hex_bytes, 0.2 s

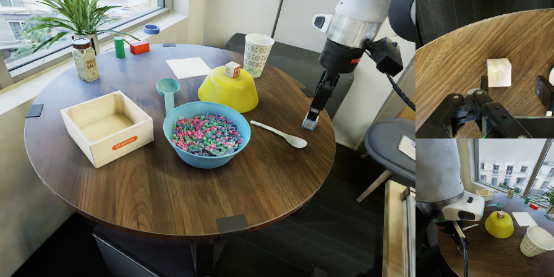R 291 331 498, 0 100 -2, -49 -1 -87, 57. Camera 386, 6 67 74, 100 -10 0

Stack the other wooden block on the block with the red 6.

7FE8068018008008005AC
